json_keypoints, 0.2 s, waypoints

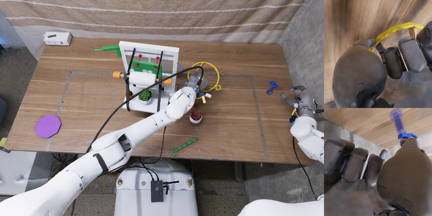R 596 -643 105, 69 28 -67, -37 93 0, 38, tips -37 -142 234, -34 -186 235, -14 -149 135, 6 -152 126, 27 -155 120. L 631 -235 50, 23 -3 -97, 93 -28 23, 4, tips -34 159 225, -35 167 224, -9 138 133, 10 140 129, 36 142 125. Camera 72 -47 947, 45 1 -89, 2 -100 0
{"right": {"points": [512.8, -676.3, 184.7, 606.6, -669.7, 104.7, 585.1, -616.2, 104.6], "thumb": [-36.9, -142.0, 233.9], "index": [-34.1, -185.7, 234.7], "middle": [-14.3, -149.1, 134.6], "ring": [5.8, -152.0, 126.0], "little": [27.0, -155.2, 120.0]}, "left": {"points": [603.5, -231.6, 166.6, 642.1, -238.0, 52.5, 620.0, -231.3, 47.1], "thumb": [-34.0, 158.8, 225.2], "index": [-35.2, 167.3, 224.0], "middle": [-9.2, 137.9, 132.7], "ring": [10.0, 139.6, 128.9], "little": [35.9, 142.2, 125.4]}}

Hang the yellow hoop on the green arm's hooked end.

{"right": {"points": [512.8, -676.2, 184.7, 606.9, -670.5, 104.7, 584.8, -615.5, 104.6], "thumb": [-36.8, -142.2, 233.9], "index": [-33.9, -185.0, 234.5], "middle": [-14.4, -149.1, 134.5], "little": [26.9, -155.3, 119.9]}, "left": {"points": [600.8, -231.0, 166.4, 637.8, -237.3, 52.0, 619.2, -231.6, 47.4], "thumb": [-34.1, 158.6, 225.3], "index": [-35.2, 167.4, 224.1]}}
